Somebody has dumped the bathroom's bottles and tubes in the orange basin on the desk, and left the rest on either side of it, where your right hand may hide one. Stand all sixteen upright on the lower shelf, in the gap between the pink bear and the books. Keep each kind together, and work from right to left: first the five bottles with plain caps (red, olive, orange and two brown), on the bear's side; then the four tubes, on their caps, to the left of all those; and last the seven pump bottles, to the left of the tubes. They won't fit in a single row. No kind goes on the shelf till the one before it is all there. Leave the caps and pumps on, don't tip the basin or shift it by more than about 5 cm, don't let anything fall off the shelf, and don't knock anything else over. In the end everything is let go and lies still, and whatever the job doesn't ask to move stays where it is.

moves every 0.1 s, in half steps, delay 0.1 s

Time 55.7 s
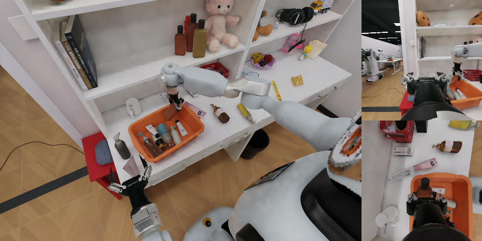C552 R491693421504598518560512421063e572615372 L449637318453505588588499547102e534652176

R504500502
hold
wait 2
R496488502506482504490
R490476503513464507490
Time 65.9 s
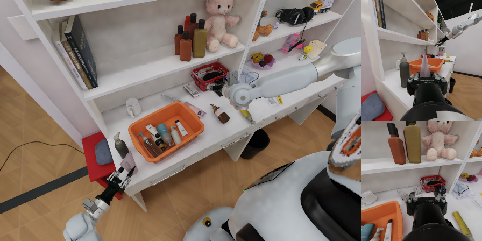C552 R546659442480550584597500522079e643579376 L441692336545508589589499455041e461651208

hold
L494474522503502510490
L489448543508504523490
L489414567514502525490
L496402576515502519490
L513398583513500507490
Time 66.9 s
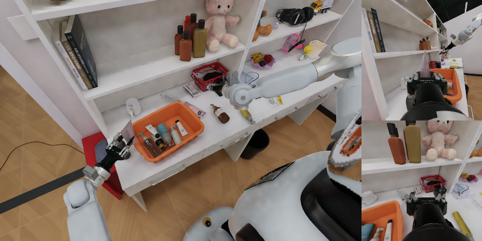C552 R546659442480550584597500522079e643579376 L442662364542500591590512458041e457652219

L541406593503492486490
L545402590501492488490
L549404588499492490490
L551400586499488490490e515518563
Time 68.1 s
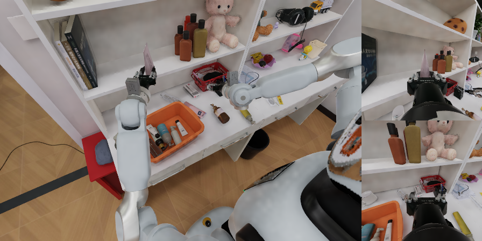C552 R546659442480550584597500522079e643579376 L466609422506506600600497494041e466653269

L497514634
L493526636
L491528636
L490524624e519414588
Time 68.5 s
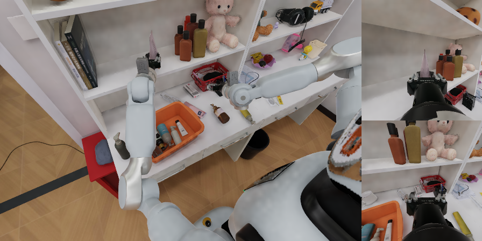C552 R546659442480550584597500522079e643579376 L468609449504507600600498496041e468640288

L489526613e524406582
L483526587
L489526565
L486528545
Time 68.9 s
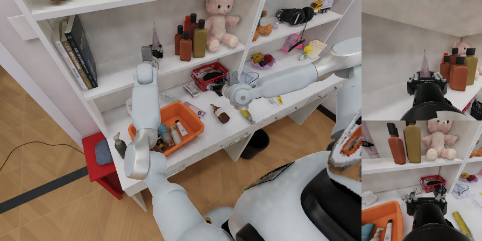C552 R546659442480550584597500522079e643579376 L469611470504507600600498496040e474624304

L487524535
L488524521
L491518511
L494518504
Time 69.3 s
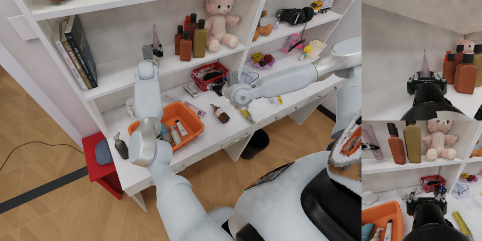C552 R546659442480550584597500522079e643579376 L468614476503508600600497497040e477617310

L494516500
L496514500
L496514500
L496510500
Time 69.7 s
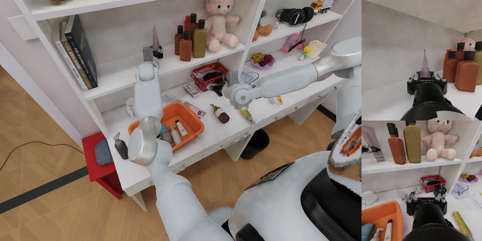C552 R546659442480550584597500522079e643579376 L468616477503508600600498497040e477616310

L496508500
L496508500
L496508500
L496508500
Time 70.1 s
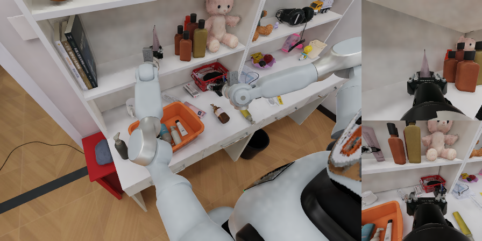C552 R546659442480550584597500522079e643579376 L467616477503508600600498497040e477616310

L496508500
L496508500
L498506500
L498506498
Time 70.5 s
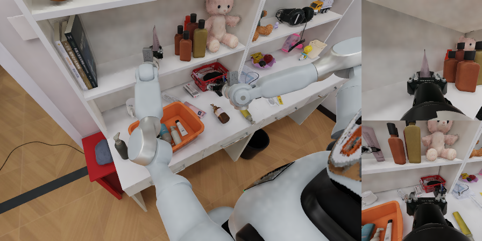C552 R546659442480550584597500522079e643579376 L467616477503508600600498497040e477616310

L498506498
L498506498
L498506500
L498506500
L498506500498500500517
L498506500498500500517
L498504500498500500515
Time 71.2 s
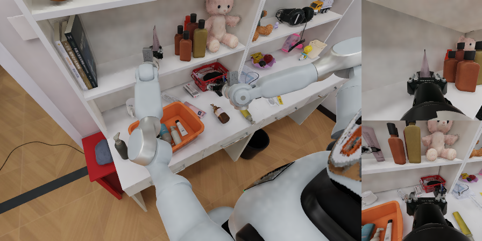C552 R546659442480550584597500522079e643579376 L467618477503509600600498497046e477615310

L502488500502500500505
L504484500
L504488500
L500494500
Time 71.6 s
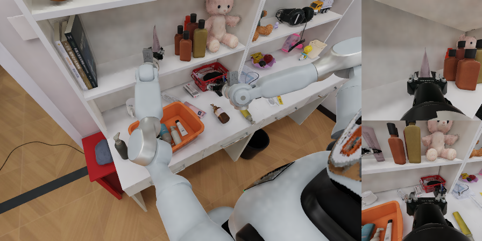C552 R546659442480550584597500522079e643579376 L467618477503509600600498497056e477616309

L499496486
L498496470
L502496446
L509490431
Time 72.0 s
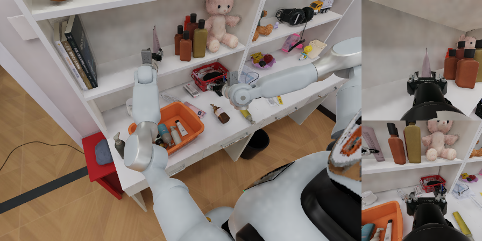C552 R546659442480550584597500522079e643579376 L465619472502510600600498498056e472620304

L512484401
L516482379e426562390
L517480365e431554380
L523478363504506502500
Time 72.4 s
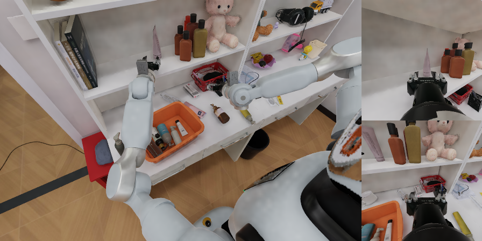C552 R546659442480550584597500522079e643579376 L463618451501510599600497499056e460633286

L519484365504504500500
L509486364
R474518480496496496477 L486506374504488502500
R447536460491490491477 L459524384504476502500
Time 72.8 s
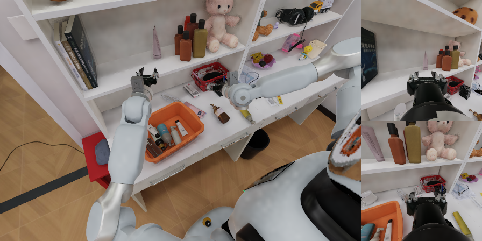C552 R546659442481550584598500522076e641579376 L462617424499509600600498501056e451641262

R413554435487482489483 L446546395502470502500
R402560426485478491495 L431548402500466502500
R396568418485476491500e424534524 L429552408498466502500
R398568416485478491500e424544520 L427552410498464502500
